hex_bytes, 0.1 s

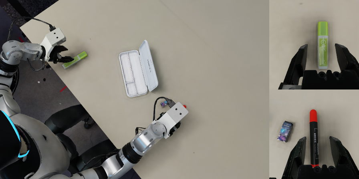R 149 813 84, 55 73 41, 65 -6 -76, 43. L -280 796 347, 54 79 30, 56 -7 -83, 50. Camera 857, -1 97 24, 100 1 0

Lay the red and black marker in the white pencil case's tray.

8007DA7FE80B7E37FE7F77F980A7F97F67B1803686
